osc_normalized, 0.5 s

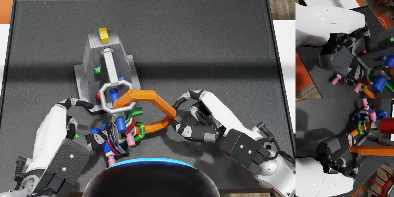R 310 -58 114, 12 93 -34, 99 -11 5, 17, tips 5 85 181, -5 120 178, -14 82 116, -32 84 115, -51 89 116. L 284 82 168, 53 -73 -44, -80 -60 4, 46, tips -3 -66 185, -12 -130 181, -21 -81 116, -38 -83 114, -56 -87 113. Camera 2 17 861, 42 -3 -91, -1 -100 3

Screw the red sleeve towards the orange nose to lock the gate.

[0.000, 0.000, 0.000, 0.000, 0.000, 0.000, 1.00, 0.000, 0.000, 0.000, 0.000, 0.000, 0.000, 0.000, 0.000, 0.000, 0.000, 0.000, 0.000, 0.000, 0.000, 0.000, -0.059, -0.075, -0.036, -0.036, -0.008, 0.031, -0.12, 0.000, 0.000, 0.000, 0.000, 0.000, 0.000, 0.000, 0.000, 0.000, 0.000, 0.000, 0.000, 0.000, 0.000, 0.000]
